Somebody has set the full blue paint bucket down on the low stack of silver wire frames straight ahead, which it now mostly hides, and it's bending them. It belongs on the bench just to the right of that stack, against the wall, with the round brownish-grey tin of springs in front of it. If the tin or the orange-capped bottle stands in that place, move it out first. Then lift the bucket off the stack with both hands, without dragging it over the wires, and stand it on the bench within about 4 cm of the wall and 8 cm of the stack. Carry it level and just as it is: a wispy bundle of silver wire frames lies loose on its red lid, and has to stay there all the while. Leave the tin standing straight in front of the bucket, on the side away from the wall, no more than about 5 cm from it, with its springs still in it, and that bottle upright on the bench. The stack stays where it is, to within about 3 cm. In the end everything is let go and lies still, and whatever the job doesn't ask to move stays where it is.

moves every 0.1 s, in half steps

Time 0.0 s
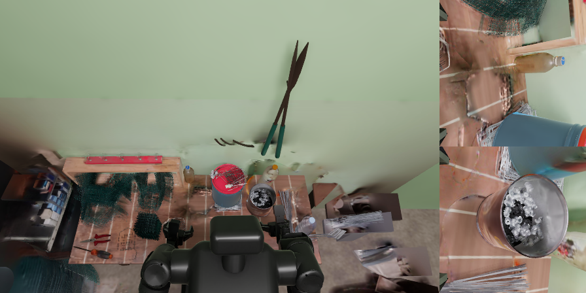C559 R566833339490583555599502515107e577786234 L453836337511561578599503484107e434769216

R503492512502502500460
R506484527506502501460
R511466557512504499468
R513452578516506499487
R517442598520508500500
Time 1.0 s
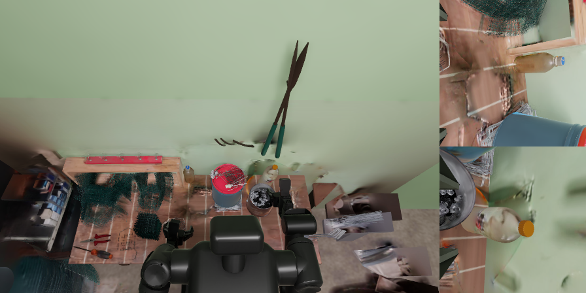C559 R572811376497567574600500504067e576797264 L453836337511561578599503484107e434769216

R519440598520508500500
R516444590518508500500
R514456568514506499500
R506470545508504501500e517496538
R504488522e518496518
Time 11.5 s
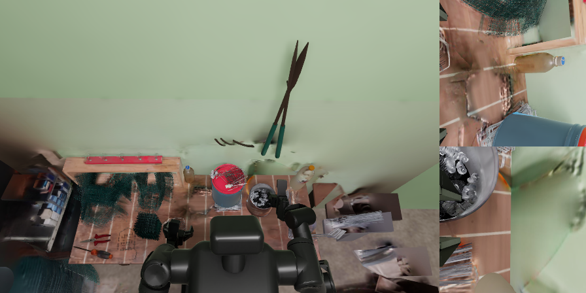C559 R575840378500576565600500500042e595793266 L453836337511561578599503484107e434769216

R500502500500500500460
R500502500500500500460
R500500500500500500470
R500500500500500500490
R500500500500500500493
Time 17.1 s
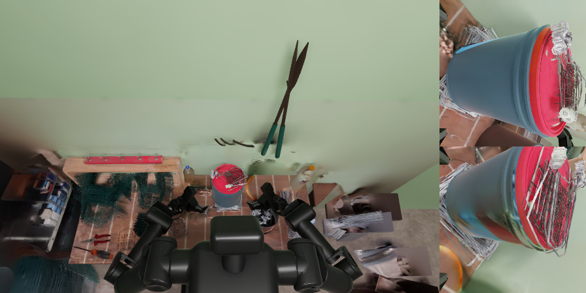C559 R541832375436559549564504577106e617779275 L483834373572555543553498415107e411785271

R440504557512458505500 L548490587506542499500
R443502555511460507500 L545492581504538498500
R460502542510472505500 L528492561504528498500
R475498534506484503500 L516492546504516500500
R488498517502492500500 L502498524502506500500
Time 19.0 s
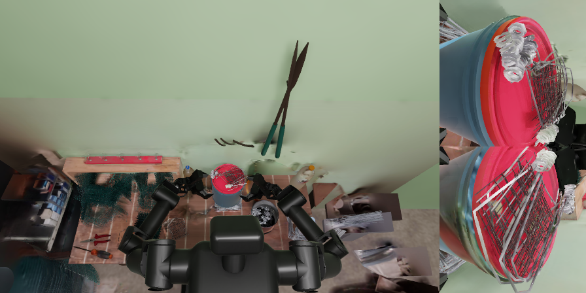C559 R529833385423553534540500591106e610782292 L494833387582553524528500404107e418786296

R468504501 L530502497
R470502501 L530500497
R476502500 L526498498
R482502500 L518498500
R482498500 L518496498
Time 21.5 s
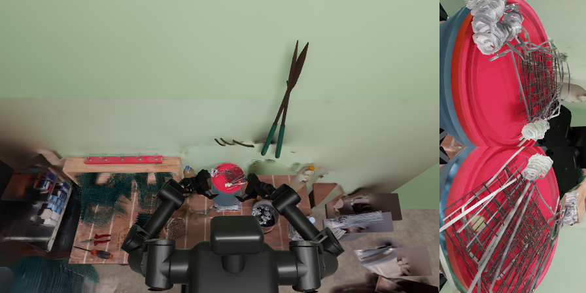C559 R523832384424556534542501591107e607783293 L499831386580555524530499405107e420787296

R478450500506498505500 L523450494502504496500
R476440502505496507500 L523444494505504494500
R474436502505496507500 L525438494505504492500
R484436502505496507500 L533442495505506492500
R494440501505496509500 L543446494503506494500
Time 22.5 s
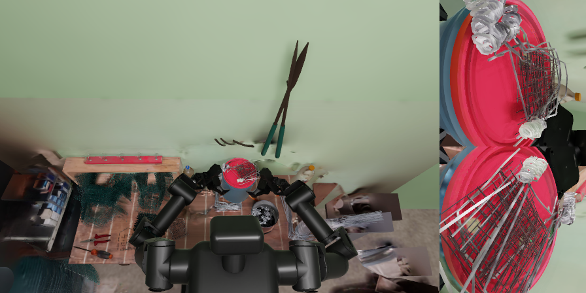C559 R537821386425556535542500591107e616777291 L513821388579556526531499405107e426788302

R562480506503496506500 L613476498503508492500
R564482504503496506500 L613474498503506492500
R564482506503496506500 L615474499503506494500
R558488505503496506500e509494489 L609480498503506494500
R552494505503496506500e503500492 L600486499505506492500
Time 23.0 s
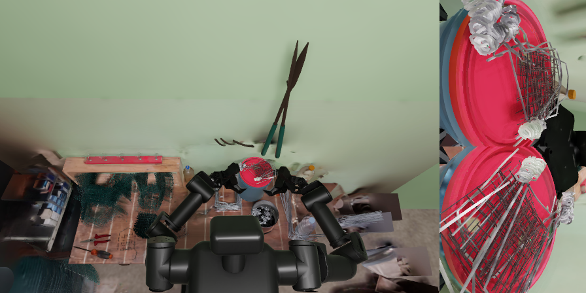C559 R561822389425556535543501591107e622772288 L537822391579556525531499405107e442790309

R540510504503496506500 L589502496505508492500
R532520503503494506500 L583510498503508492500e538488528
R516528501503494506500 L567518494503506494500e524488524
R502530502504496504500 L551518495505506494500
R486530501504496504500 L537516495505506492500
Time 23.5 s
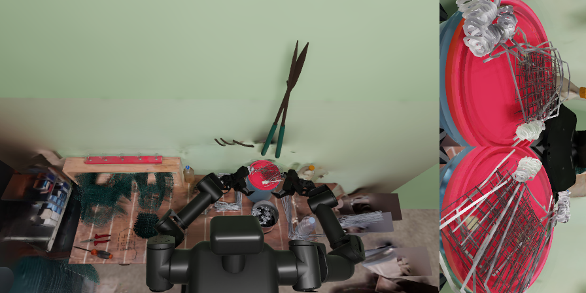C559 R571832389425556535543501591107e621774288 L547832391579556525530499405107e449788313

R480526502503496506500 L531514495503506492500
R478520502503494506500 L527506494503504492500
R478516502504494504500 L527502494503504492500e501492514
R482510502504496504500 L524498496505504492500e496488518
R480506504505496507500 L520494500505506494500
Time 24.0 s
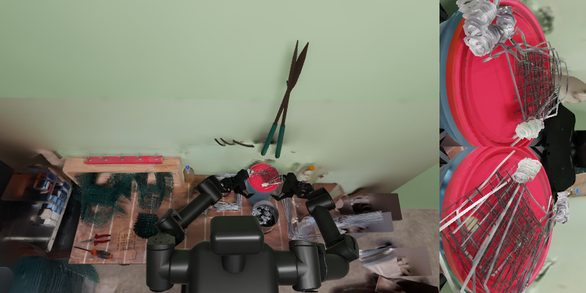C559 R572839389425556535542501591107e617777290 L548840391579556525531499405107e450788314

R486506505504496504500 L516496499505506494500
R492512501 L512502497503506494500
R504512498 L500506496
R518510496 L486510495
R516506496 L488508495e483494506
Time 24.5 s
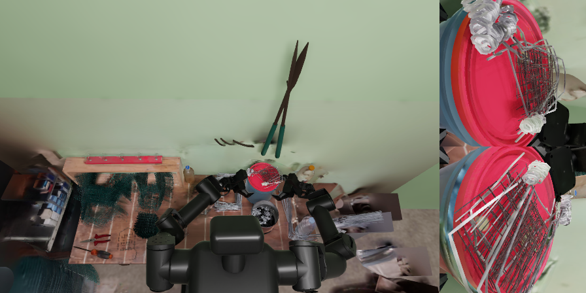C559 R573841390423553534541500591107e615778292 L547840392582552524528500404107e450787315

R506502501 L492508497e487494507
R500500500 L494504501
L494502501
L494502501
L496502502
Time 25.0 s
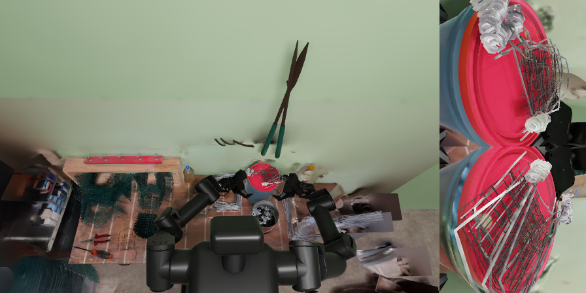C559 R574841390423553534541500591107e615778292 L547841392582553523528500404107e448786316

hold
hold
R507500495 L488500501
R513498491 L476500500
R520490480 L458492496
R523480472 L447484491
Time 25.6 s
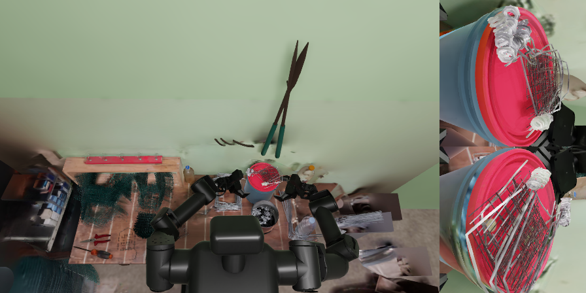C559 R575840388422553534540500592107e617777291 L542840392582553524527500404107e445786315

R526474458 L439476490
R525470450 L437472488
R522476454 L451476489
R518484461 L465484493
R508494479 L485492493
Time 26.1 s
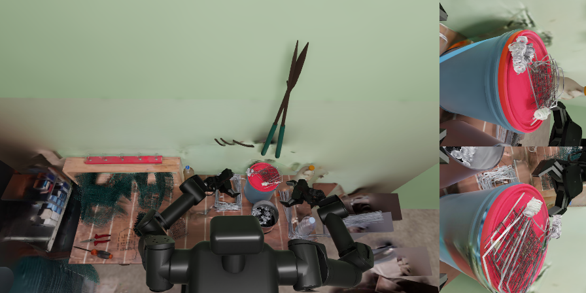C559 R581833378423553534540500591107e625770281 L529834390582553524528501404107e432785312

R503500490 L494500497
L500502496
hold
hold
hold
hold
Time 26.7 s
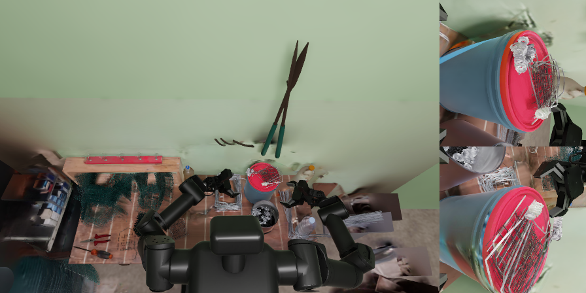C559 R581833377423553534540500591107e626770280 L528834390581553524528500404107e431785311

hold
hold
hold
hold
hold
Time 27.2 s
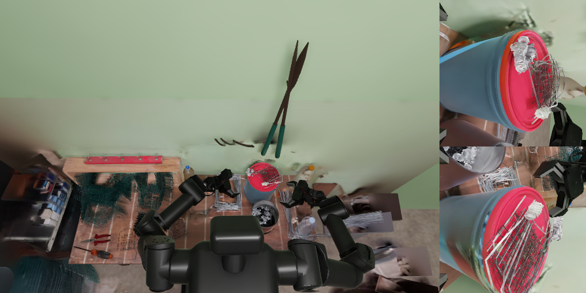C559 R581833377423553534541500591107e626770280 L528834389582553524528500404107e431785311

hold
hold
hold
hold
hold
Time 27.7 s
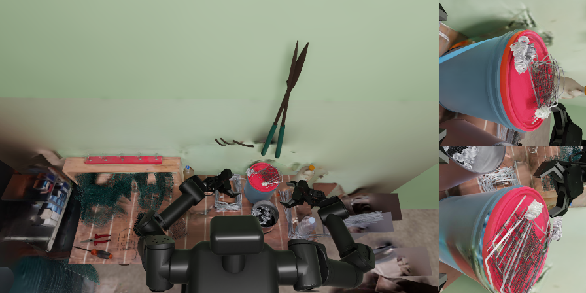C559 R581833377423553534541500591107e626770280 L528834389582553524528500404107e431785311

done
